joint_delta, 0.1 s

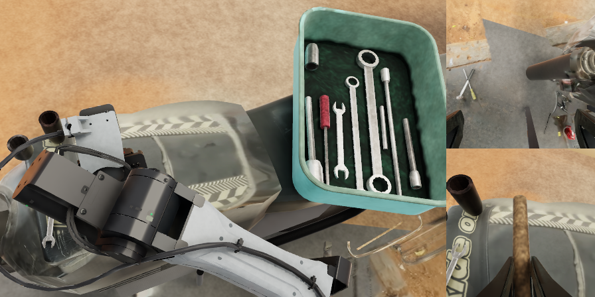R joints 56 118 140 -80 39 39, 339 16 193, 75 0 -66, 7 -100 7, 16. L joints 13 78 98 -83 5 13, 280 358 168, 46 1 -89, -1 -100 -2, 98. Camera 60 -7 752, 42 -24 -88, -26 -96 13

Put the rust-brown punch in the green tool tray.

R497490524502499503484
